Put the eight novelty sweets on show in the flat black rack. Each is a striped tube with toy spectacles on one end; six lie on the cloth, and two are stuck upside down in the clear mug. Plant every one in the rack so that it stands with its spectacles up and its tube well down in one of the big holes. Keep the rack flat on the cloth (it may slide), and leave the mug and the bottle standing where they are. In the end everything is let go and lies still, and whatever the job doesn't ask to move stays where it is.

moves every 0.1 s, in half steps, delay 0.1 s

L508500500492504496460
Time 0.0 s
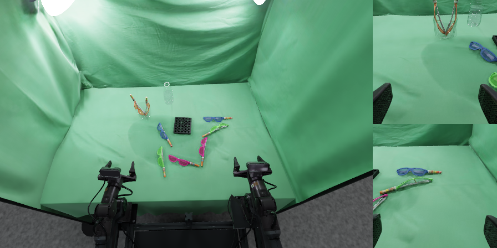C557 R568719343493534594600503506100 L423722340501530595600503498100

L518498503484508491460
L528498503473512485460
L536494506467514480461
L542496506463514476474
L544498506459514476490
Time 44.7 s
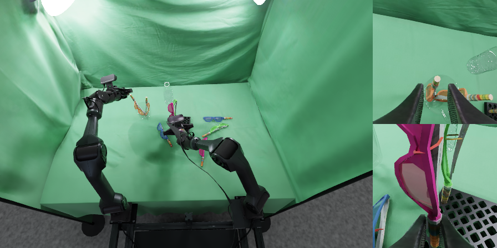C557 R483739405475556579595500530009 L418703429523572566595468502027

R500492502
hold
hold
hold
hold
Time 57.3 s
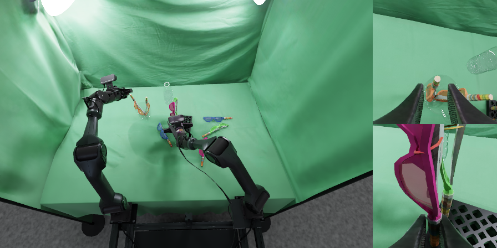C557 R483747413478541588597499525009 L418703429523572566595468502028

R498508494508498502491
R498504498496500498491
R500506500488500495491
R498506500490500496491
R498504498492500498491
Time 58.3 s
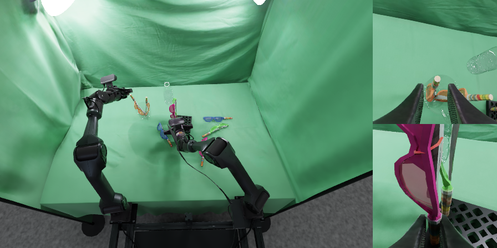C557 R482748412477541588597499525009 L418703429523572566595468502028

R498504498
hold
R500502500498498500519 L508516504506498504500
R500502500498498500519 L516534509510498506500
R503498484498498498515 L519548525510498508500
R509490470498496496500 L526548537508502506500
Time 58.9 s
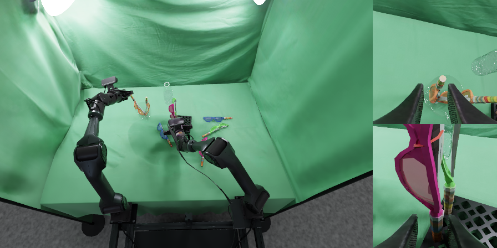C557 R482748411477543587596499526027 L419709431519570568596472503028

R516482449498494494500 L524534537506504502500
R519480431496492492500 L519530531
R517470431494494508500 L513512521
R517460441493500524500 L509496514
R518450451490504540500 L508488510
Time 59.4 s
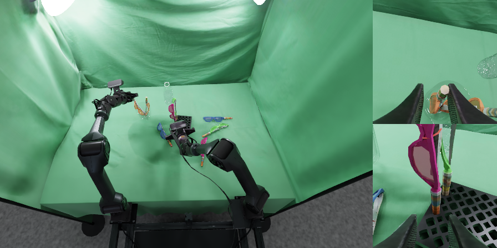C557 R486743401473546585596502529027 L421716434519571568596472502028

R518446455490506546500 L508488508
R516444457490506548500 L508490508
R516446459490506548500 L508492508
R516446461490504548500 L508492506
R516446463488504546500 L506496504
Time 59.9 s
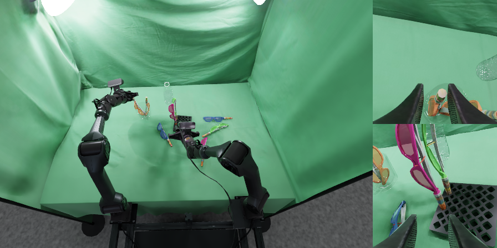C557 R490730392463542583590538521027 L421714435520570569596472501028

R516446465488504546500
R516446467488504546500
R515448469488504546500
R515450471488502548500
R517450475488502548500
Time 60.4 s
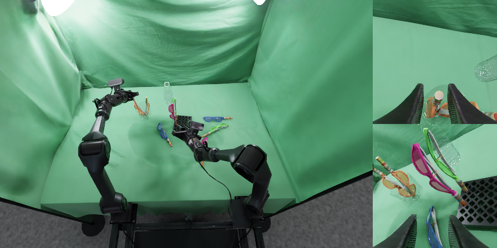C557 R492720386454536581575565514027 L422714435520570569596472501028

R519452477488504546500
R517452479486504545500
R517452481486504545500
R515454483484502545500
R515456483484502545500
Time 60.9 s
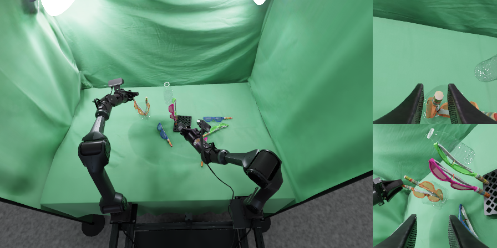C557 R494709382446527580550586504027 L422714435520569569596472501028

R511458486484500543500
R509464488484500541500
R506474492489500530500
R504480496489500526500
R504484500489500524500
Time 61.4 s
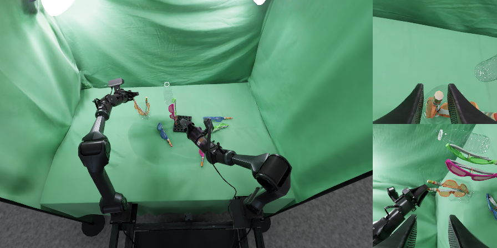C557 R495701380441520578526596494027 L422714435520569569596472501028

R504484502489500526500
R502488502491500520500
R498490506493500518500
R496490510493500516500
R491488514491500518500
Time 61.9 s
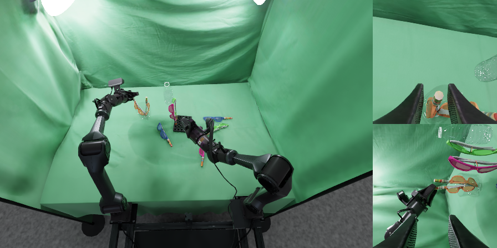C557 R495700381439518577512598486027 L422714435520569569596472501028

R491490514495500514500
R494496510498500508500
R498500506
R498500506
R498498506
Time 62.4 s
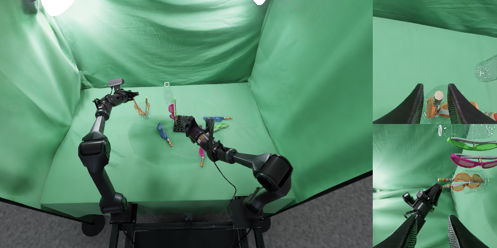C557 R494699382438518577506598483027 L422714435520569569596472501028

R498498506
R500496504
R500496502
R500496502
hold
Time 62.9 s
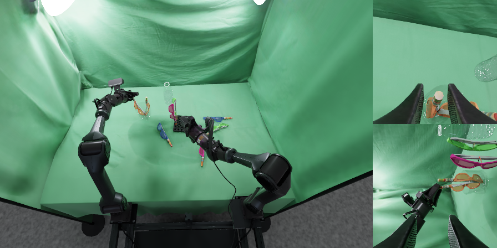C557 R494699382438517577506598483027 L422714435520569569596472501028

hold
hold
hold
hold
L498500500500500500472
L500500500500500500472
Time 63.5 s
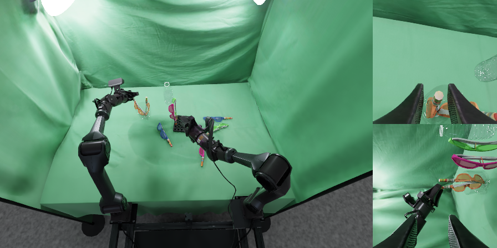C557 R494699382438517577506598484027 L422714435520569569596472501014

L500500500500500500486
L500500500500500500492
L500500500500500500492
L498500500500500500492
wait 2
L500480498
L500460498
L500434496
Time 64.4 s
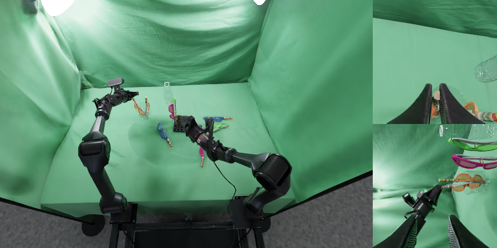C557 R494699382438517577506598484027 L422712436520569570596472500009

L500416494
L500404490
L501398488
L505414468
L508434448500500500492
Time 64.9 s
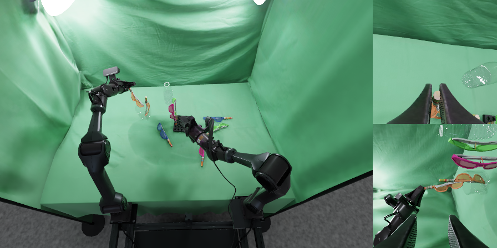C557 R494699382438517577506598484027 L422693436520568571596471500009

L515456429500494494492
L518462417503490488492
L520466417505486482492
L524470417509482476492
L530472417511480470492
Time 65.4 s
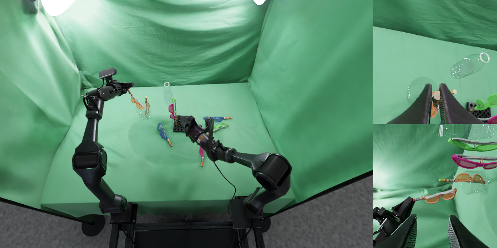C557 R494699382438517577506598484027 L425685421521565573593465505009

L527478435511484472492
L531482439513484469492
L535486437514482465492
L541490434514480459492
L545492436516480457492
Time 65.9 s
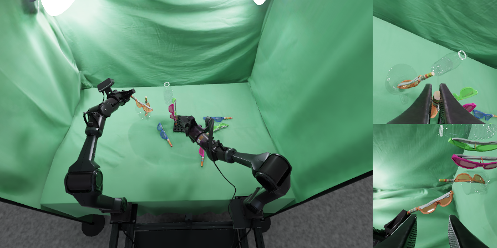C557 R494699382438517577506598484027 L434682406525552582581442512009

L547496444516482455492
L546500450514482455492
L550504458512484452492
L550508462510486450492
L553512468508488452492
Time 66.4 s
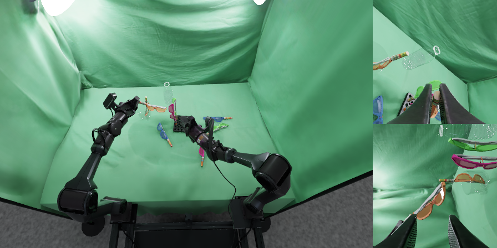C557 R494699382438517577506598484027 L444682397529538588559420515009

L555516472508490454492
L561522479506490452492
L563526483504490452492
L566532491500490452492
L570544497498490454492
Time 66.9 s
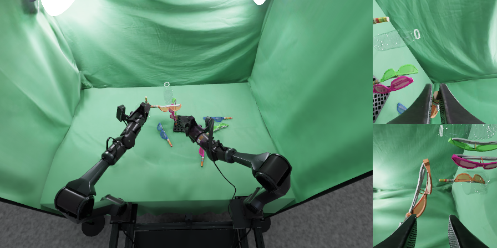C557 R494699382438517577506598484027 L458686393534523591529405513009

L550538500497492468492
L548540500497492472492
L548540502497492474492
L550542502497492476492
L540538500497494480492
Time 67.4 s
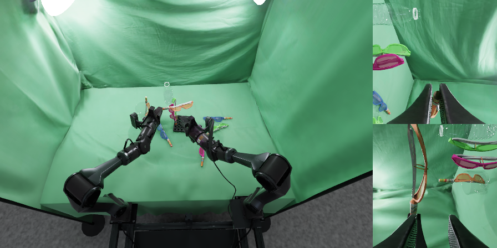C557 R494699382438517577506598484027 L470693394533517593506401516009

L530532497499496486492
L526526495499496488492
L522524493498498492492
L518522493498498494492
L514518495
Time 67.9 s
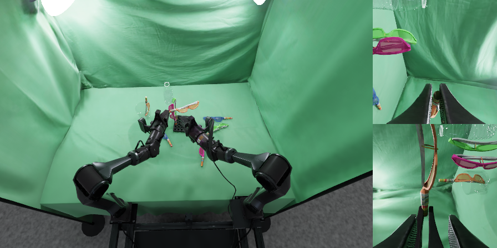C557 R494699382438517577506598484027 L476698393533515593497401517009

L512516495500498496492
L512516495
L514516495500500496492
L510514494
L506510496
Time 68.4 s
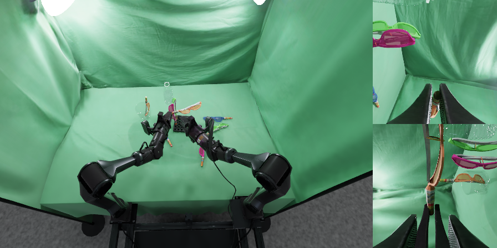C557 R494699382438517577506598484027 L479700392532514594493402516009

L502508498
L500508498
L500508498
L500506498
L500506498
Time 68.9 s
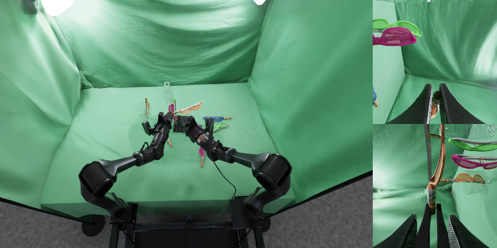C557 R494699382438517577506598484027 L479700392532513594493402516009

L500506498
L500504498
hold
hold
hold
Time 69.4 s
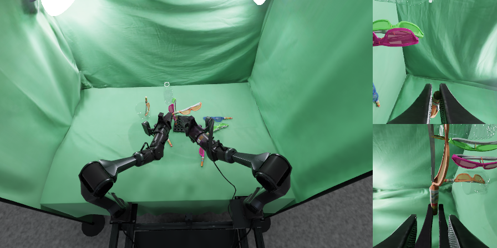C557 R494699382438517577506598484027 L479701392532514594494402517009

hold
R495500516498500502500
R490502534
R482504545496500504500
R476510545
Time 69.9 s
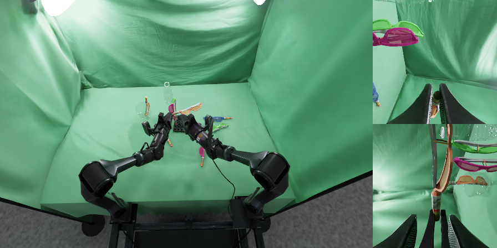C557 R493698387438515577504599484027 L479701392532514594494402517009

R478512535
R481512527
R481510523
R483508519
R485508517
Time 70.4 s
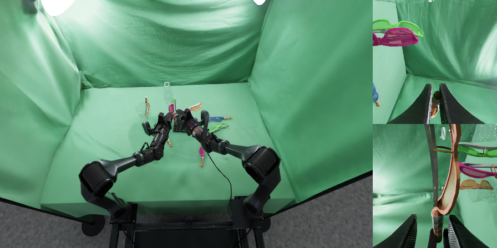C557 R488700393438516577503598483027 L479701392532514594494402517009

R487508515498500500500
R489508512
R492508510
R489504512
R491504512
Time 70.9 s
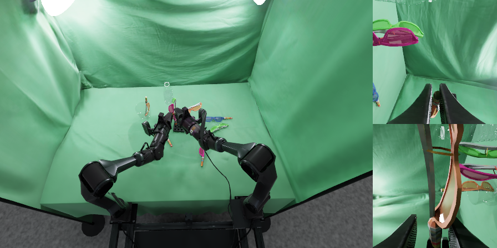C557 R486701396438516577503598482027 L479701392532514594494402517009

R494504508
R498504502
hold
hold
hold
R500502500500498498472
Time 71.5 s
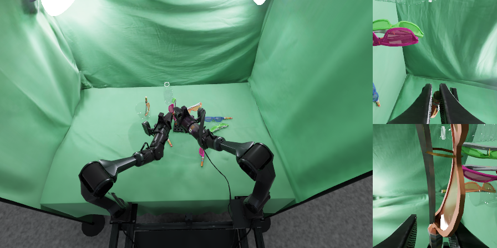C557 R486701397438516577503598482027 L479701392532514594494402517009

R500502500500500500472
R500500500500500500486
R500500500500500500493
R500500500500500500494
R500500500500500500494
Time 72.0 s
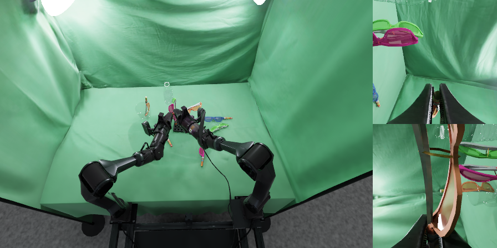C557 R485701397438516577504598482006 L479701392532514594494402516009

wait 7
L500500500500500498520
L500500500500500498520
L500500500500500498515
hold
hold
hold
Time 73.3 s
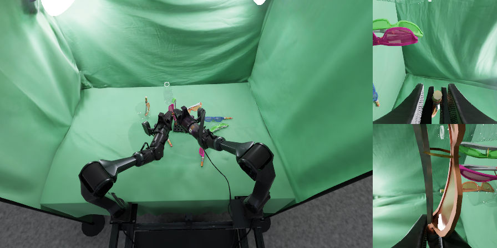C557 R485701397438516577504598482006 L479701392532513594493402516028

hold
L495500486
L489498469500502500500
L480492447500506500500
L473484433502508498500
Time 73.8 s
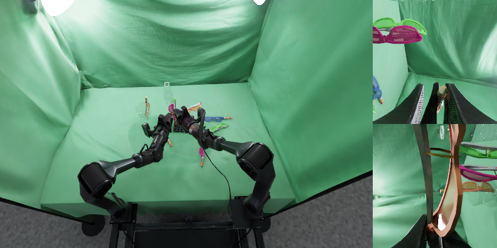C557 R485701397438516577504598482006 L478702388534514593494402517028

L477484441506510510500
L482490455509514524500
L487494471512514537500
L491498480514516543500
L493502488514514545500
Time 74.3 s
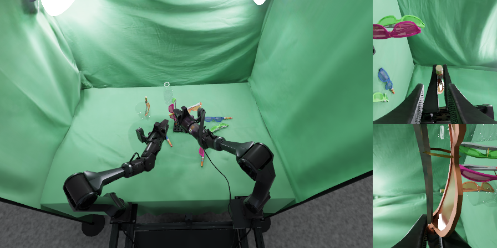C557 R485701397438516577504598482006 L474700378541515590514401510028

L490504496514512547500
R508504508504504492494 L490506500512512547500
R517510517509506482494 L490506502512512547500
R517514519513506471494 L492508504512512547500
R515516517516506463494 L494508506514510549500
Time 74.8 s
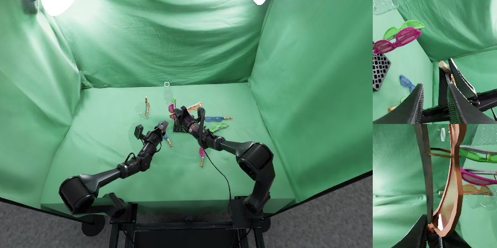C557 R487702398440517578511598486006 L473701378543520588541409500028

R508518508518504459494 L492510510514510549500
R502518502518502457494 L491510512514510547500
R498520496518498455494 L493510514512512547500
R492520492518496455494 L495510514512512547500
R494522492516494453494 L495512518512512547500
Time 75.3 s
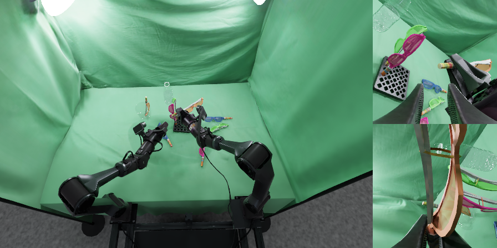C557 R489705400447524581538592498006 L472704380543526586568427488028

R496524492514494453494 L495512520512512547500
R498528494512494452494 L497512522512512547500
R500532496512494454494 L497514524510512546500
R504536498510492454494 L495514524510512546500
R506538500510492452494 L495516524510512546500
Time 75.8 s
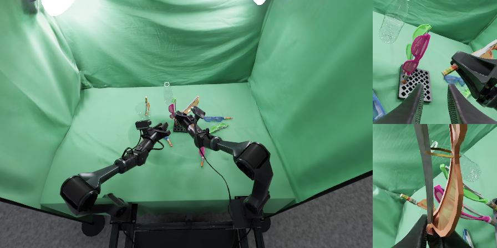C557 R489710400452532582565576508006 L471707383542534585585453477028

R510540504508492452494 L495518524510512546500
R516542507506494452494 L493520526510514546500
R522546511504494452494 L491522526508514546500
R523548513504492452494 L491524526508514546500
R529552519502492452494 L491526524504514540500
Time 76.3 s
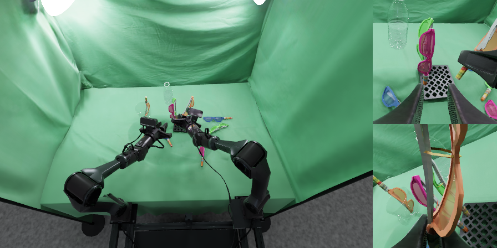C557 R492718401459543581585551516006 L470712386538541582592484465028

R535554526502492452494 L491528522504512536500
R541558530500492452494 L493516518501506522500
R543560534498492454494 L495506512501502512500
R531542523497496468494 L496496510
R527538523497496472494 L496494510
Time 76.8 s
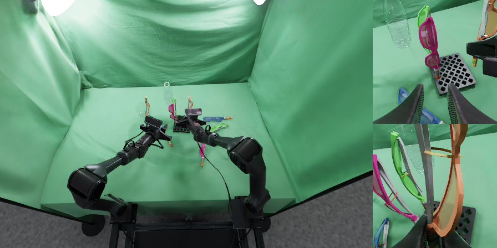C557 R499729407469554579595522522006 L470716388537546581591502458028

R523534521497496476494 L496494510
R523534523497494476494 L496494510
R521532521497496480494 L496494508
R513520513497498488494 L498498504
R510516510498496490494
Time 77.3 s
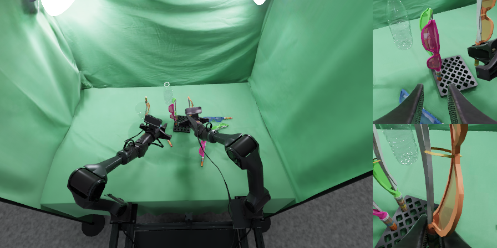C557 R504735412476558577597508524006 L469715389536546581591501459028

R506514510498496492494
R505516512498496490494
R505516512498496490494
R506514510498496490494
R506514510498496492494
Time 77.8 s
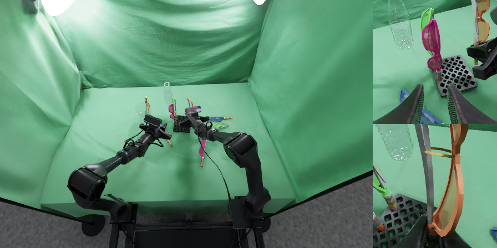C557 R505737414477560577596503527006 L469716389536546581591501459028

R504512508498496492494
R502508504
R500506500
R500504500
hold
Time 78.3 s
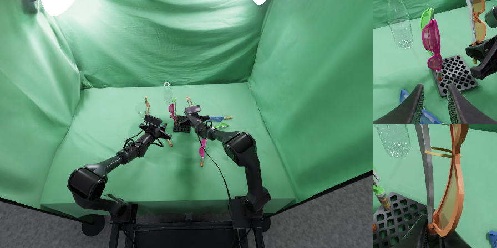C557 R505738415478561576596499528006 L469716389536546581591501459028

R497504514500502502494
R493506530502504504494
R490510540
R490516544502504504494
R490526540
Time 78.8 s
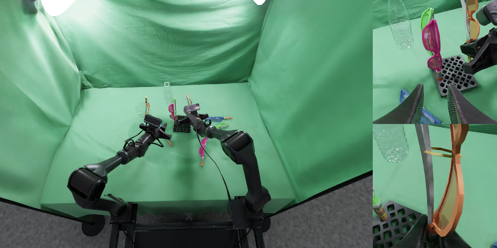C557 R503740421478559578596500527006 L469716389536546581591501459028

R490536536
R493538522498502500494
R493536512496500498494
R488524503
R484526495496498498494
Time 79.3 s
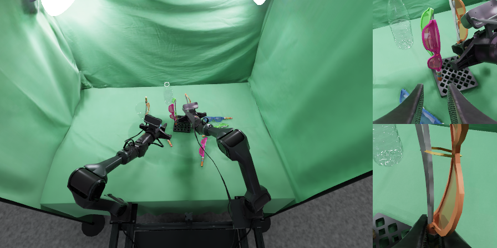C557 R502745427479559578597500526006 L469716389536546581591501459028

R496524494
R508522494496502498494
R516522495
R520522495494502498494
R512522495
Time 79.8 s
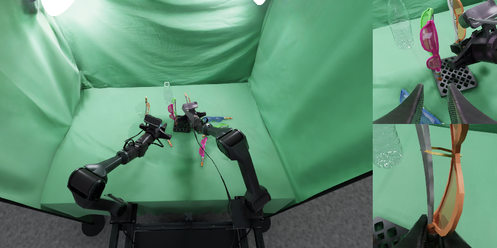C557 R502745427479559578597501525006 L469716389536546581591501459028

R500522492496500498494
R496520492
R494518494
R496518496
R496518496
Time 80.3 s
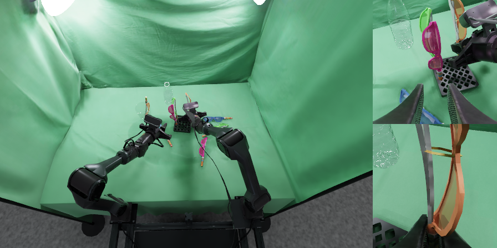C557 R503746428480559578597500524006 L469716389536546581591501459028

R496510492516498503494
R497508486532498507494
R499510482544500512494
R495512478545498514494
R495512482532496509494
